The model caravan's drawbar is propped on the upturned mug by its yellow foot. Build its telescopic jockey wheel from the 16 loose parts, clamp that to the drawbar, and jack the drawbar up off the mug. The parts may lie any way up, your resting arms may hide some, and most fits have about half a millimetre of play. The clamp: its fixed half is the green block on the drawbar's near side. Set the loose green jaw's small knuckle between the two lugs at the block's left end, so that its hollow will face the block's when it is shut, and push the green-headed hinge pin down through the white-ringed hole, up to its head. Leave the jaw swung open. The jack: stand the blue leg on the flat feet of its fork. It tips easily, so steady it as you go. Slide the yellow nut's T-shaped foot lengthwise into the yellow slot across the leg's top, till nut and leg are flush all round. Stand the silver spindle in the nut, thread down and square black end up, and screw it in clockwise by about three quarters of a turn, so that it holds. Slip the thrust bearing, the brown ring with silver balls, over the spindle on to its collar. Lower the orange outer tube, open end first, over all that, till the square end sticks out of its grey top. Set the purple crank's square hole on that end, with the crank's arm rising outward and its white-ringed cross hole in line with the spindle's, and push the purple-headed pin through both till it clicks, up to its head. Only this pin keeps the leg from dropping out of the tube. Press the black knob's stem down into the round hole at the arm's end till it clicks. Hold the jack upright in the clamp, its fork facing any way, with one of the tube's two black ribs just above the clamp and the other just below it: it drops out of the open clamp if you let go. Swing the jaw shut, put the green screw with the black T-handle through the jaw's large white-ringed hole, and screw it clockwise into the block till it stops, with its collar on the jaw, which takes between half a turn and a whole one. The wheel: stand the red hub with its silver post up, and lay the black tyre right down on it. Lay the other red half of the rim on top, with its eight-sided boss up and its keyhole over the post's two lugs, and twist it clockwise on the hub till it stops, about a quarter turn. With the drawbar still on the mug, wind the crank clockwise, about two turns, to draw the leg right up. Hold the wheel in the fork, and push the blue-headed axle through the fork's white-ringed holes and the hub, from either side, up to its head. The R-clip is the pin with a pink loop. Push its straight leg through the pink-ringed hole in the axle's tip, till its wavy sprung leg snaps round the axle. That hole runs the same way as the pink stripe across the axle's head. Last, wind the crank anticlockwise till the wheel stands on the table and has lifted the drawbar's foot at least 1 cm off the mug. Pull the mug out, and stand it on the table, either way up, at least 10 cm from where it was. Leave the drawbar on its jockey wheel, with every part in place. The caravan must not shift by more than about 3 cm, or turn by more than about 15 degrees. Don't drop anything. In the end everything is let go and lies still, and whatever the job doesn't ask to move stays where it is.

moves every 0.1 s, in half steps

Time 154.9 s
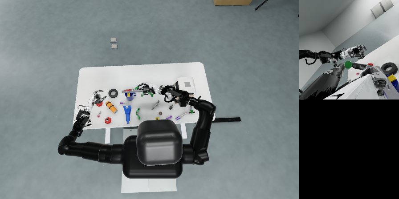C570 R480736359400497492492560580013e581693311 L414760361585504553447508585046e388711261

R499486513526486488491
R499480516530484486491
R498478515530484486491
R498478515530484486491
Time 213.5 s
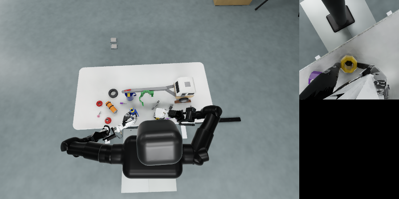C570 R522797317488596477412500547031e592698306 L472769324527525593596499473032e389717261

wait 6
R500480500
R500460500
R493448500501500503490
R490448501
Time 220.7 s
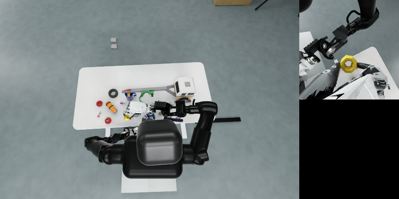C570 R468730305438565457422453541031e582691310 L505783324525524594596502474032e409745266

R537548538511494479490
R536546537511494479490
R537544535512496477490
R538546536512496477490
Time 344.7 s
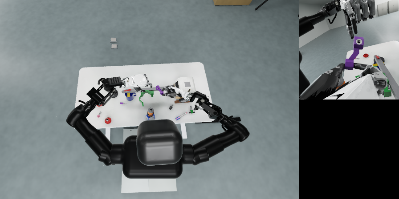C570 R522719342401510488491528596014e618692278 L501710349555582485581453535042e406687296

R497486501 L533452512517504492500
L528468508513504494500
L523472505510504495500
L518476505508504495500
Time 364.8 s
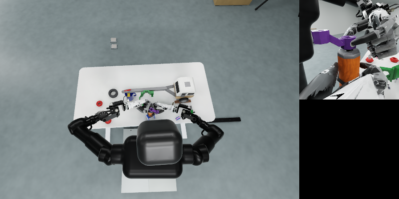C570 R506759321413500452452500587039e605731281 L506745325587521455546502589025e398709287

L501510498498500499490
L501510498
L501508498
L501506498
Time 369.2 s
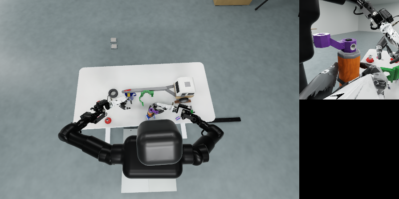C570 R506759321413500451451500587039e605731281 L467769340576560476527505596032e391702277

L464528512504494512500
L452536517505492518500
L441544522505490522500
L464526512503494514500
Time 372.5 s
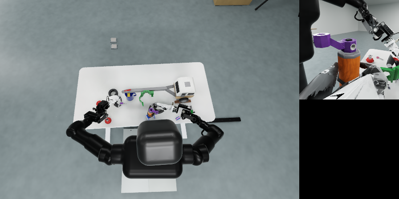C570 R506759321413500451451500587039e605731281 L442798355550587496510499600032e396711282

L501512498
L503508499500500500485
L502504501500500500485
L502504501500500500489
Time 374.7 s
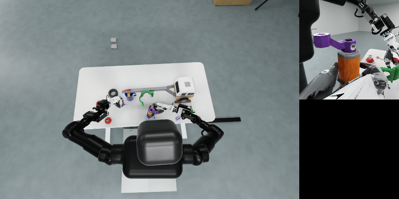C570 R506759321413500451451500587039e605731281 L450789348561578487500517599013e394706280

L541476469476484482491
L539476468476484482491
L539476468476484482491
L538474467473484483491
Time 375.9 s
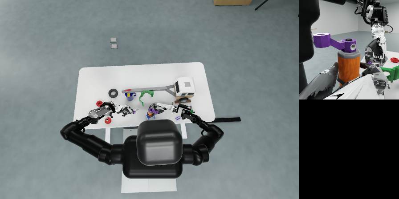C570 R506759321413500451451500587039e605731281 L473774326591538480484573566013e393702280

L535466468474484486492e504468509
L533460474475484487492
L534460469473484487492
L532462468473484487492
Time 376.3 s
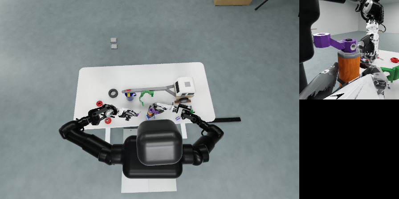C570 R506759321413500451451500587039e605731281 L480767319596525486485587547013e393698280

L532460468473486487492e502474504
L532460468471486486492e504470505
L532456475473484487492
L532456473474484488492
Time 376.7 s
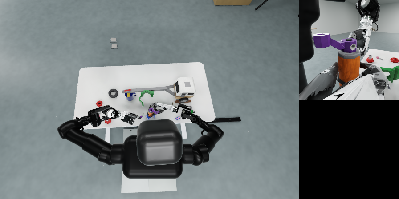C570 R506759321413500451451500587039e605731281 L487759312599513493489596525013e394694281

L532458468473486487492
L534458469471486486492e504478505
L534460477471486489492e508476510
L535460487476486489492
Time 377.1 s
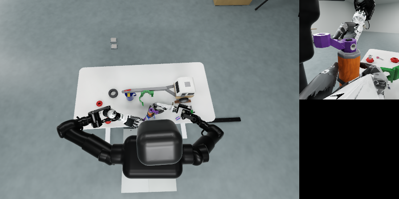C570 R506759321413500451451500587039e605731281 L493752307600504501496600505013e394692281

L525476497487494494492
L515492507
L510496514
L509496513e514482516
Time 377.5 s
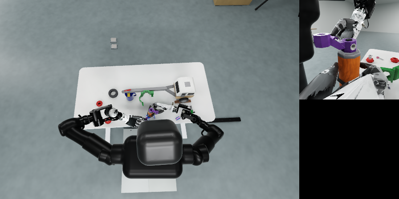C570 R506759321413500451451500587039e605731281 L496750308600502504498600499013e396692284

L508496510e512478515
L506494509
L502494504
L502498501
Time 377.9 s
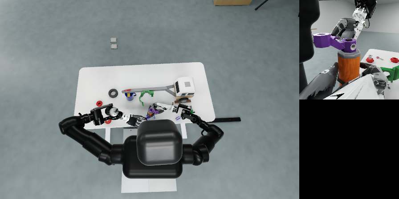C570 R506759321413500451451500587039e605731281 L497750309600502504498600500013e397689286

hold
L502498504
L505496508
L507496512498498499492
L508496510
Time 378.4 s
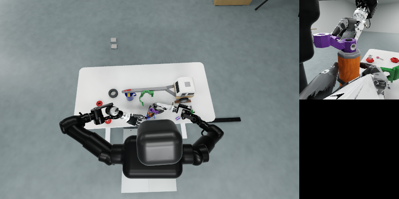C570 R506759321413500451451500587039e605731281 L498749310600502504498600499013e398689286

L505498508e511482509
L502498508e512478510
L504496509
L507496507
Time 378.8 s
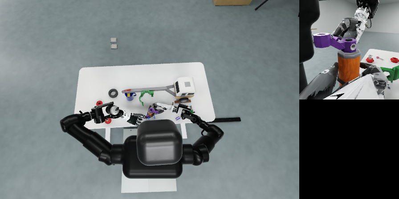C570 R506759321413500451451500587039e605731281 L498749311600502504498600499013e399687288

L507498504
L507498504
L504496505e510482506
L503494507e510478506
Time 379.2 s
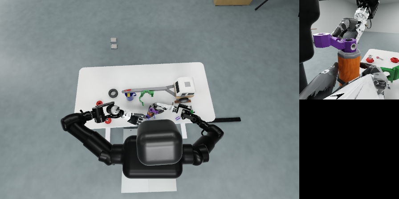C570 R506759321413500451451500587039e605731281 L499749312600502504498600498013e400686289

L502494508
L502496508
L503498507
L503500507
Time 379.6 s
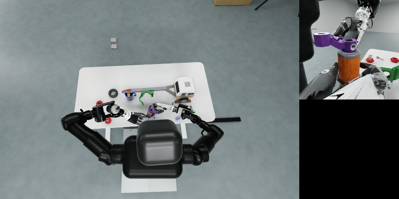C570 R506759321413500451451500587039e605731281 L499749313600502505498600499013e401685290

L504500505e512486508
L504498505e513482509
L502498504
hold
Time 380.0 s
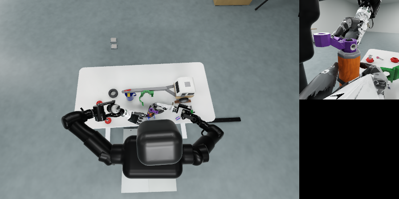C570 R506759321413500451451500587039e605731281 L500749313600502504498600498013e403682291

hold
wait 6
L503500502
L504500505
L503500507
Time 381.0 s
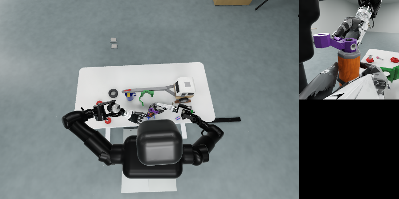C570 R506759321413500451451500587039e605731281 L500749314600502505498600499013e403682292

L503500507
L505500508e513486509
L505500508e515484510
L502498504
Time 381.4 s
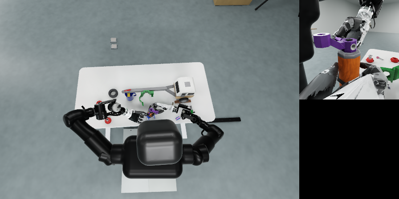C570 R506759321413500451451500587039e605731281 L501749316600502505498600498013e406681293

hold
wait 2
L502500501
L502500504
L503500507
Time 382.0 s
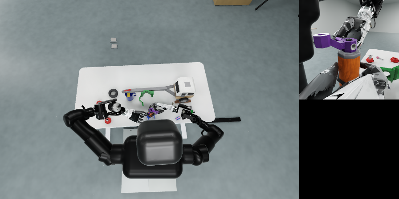C570 R506759321413500451451500587039e605731281 L501749316600502505498600499013e406680293

L503500507
L504500505
L505500508e515486507
L505500508e518484509
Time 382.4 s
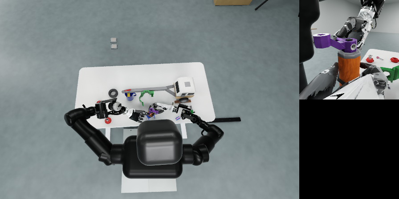C570 R506759321413500451451500587039e605731281 L502749317600502505498600498013e407680295

L505498508
L502498504
hold
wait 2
L502500504
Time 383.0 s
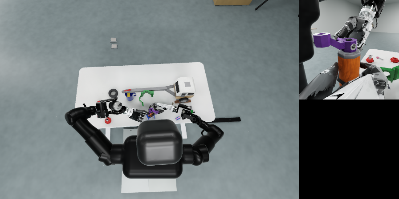C570 R506759321413500451451500587039e605731281 L502749318600502505498600499012e409678295

L503500507
L502500504
hold
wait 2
L502500501500500500522
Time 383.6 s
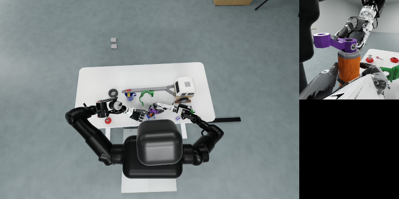C570 R506759321413500451451500587039e605731281 L502749318600502504498600499013e409678296

L501500503500500500522
L501500503500500500514
hold
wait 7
R500500500500500500520 L484500499
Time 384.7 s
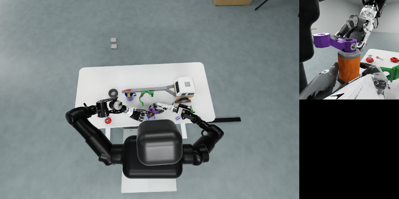C570 R506759321413500451451500587039e605731281 L503749319600502504498600499024e409679296

R500500500500500500520 L469500497
R500500500500500500516 L461500499503500499500
R500500500500500500506 L463500498
L467502500508502503505e492484483
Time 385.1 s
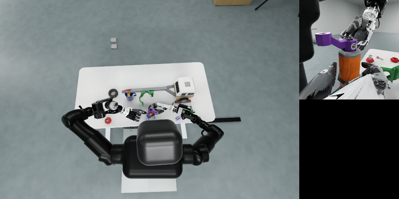C570 R506759321413500451451500587049e605731281 L495750319600502504498600501025e405678292

L468502501514506504505e495480485
R517500511 L476498504521510504506
R534500522 L478498505526510504505
R543504530 L482500505527510503506
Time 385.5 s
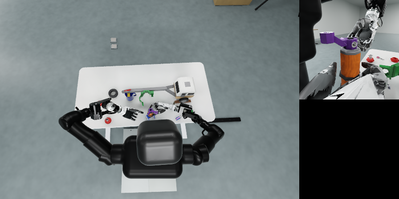C570 R510759323413499450450500587049e605730281 L490750320600506498495598517029e404675289

R544506528502502497500e503500495 L487498506527510503506
R534512524512500484500e508492495 L492498505526510504507e504484493
R525520516519498474500 L495498504526512504506e506482494
R522516514523498472496 L498496503527514506506
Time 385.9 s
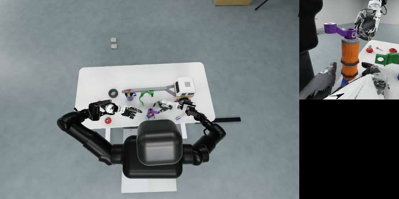C570 R516762327415514450449498586049e607728281 L488750322599510492493593536034e404674287

R521516516525498471500 L501498503526512504505
R520518513524496470500 L501498503526510504507
R519516515524496470500 L501496503526510504506
R519516515525496471500 L502496504527512503507
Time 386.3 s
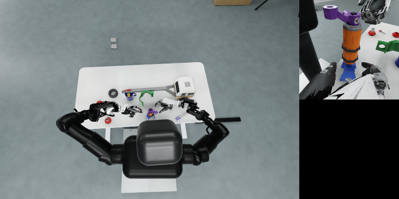C570 R520766329422541452446495584049e609723282 L488750323598516487494584554039e403673286

R520516513524496473500 L502496504527512503505
R520518513524496473500 L502496501526510504506
R520518513525496471500 L503496502526510504506
R520518513525496471494 L503494502527512503507
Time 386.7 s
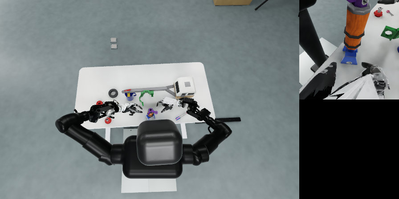C570 R524771331435564459441492581048e611718283 L489749325596522483496572570043e403673285

R520516513524496473494 L503494502527512503506
R523516512524496473495 L502494501524512503507
R523516512524494473500 L502494501524512503506
R525516513524494473500 L501494503527512503506
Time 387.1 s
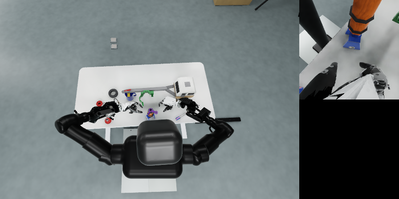C570 R528775333451582469436491577043e612715284 L489748326594528479501557582048e402673285

R524516515524494473500 L502494501527512503505
R525514513524494473500 L502494501526510504506
R525514513524494473500 L502494501526510504505
R529514514524494473494 L502492501525512502500
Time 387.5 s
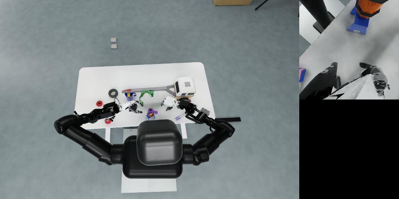C570 R534779335471594483431491572041e612713284 L489746327591535478507540591051e402673284

R530514512524494473494 L502492501524512503500
R532512513524494473500 L501492503526512504500
R532512513522492473500 L502490501527512503500
R532510513522492473500 L500490500525512502500
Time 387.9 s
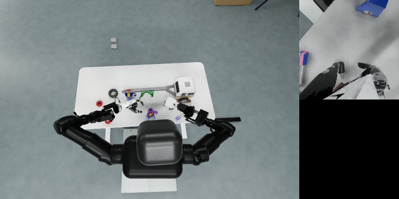C570 R541783338491600499426494566037e612712284 L490745327588542477515522596051e401673283

R534510514524494473500 L500492500524512503500
R533508512522494476500 L502494501521510504500
R530508509518494479500 L503496499519508503500
R526506507515496484500 L504498498515508502500e494508498
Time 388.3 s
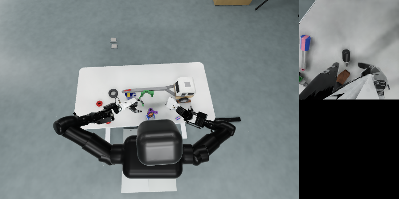C570 R547785340507599512422498563037e613711284 L490743328586547478520508598051e401673283

R514508504511496490500 L505502496509506501500
R510512504506498494500 L505506496
R508512503503500495500 L505506496504502500500
R505512503e494488513 L506506494504504500500
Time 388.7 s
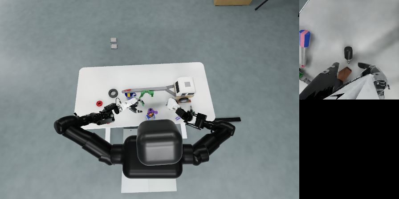C570 R550787340513598517421500561036e612712284 L491744328585549479523502597051e401674284

R505512503502500497500e493486515 L506506494504504500500
R505498515509498496500 L505506496
R504504509507498497500 L505506496502502501500
R502506501 L505504496
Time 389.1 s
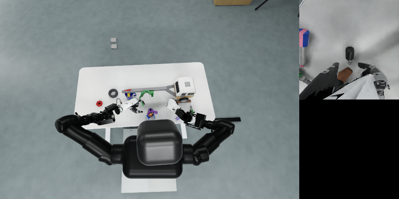C570 R550789341515597521420500560036e612710286 L492745328584550479524500597051e401675285

Re496494507 L503502495
Re498492506 L500500496
R497494508
R498496506
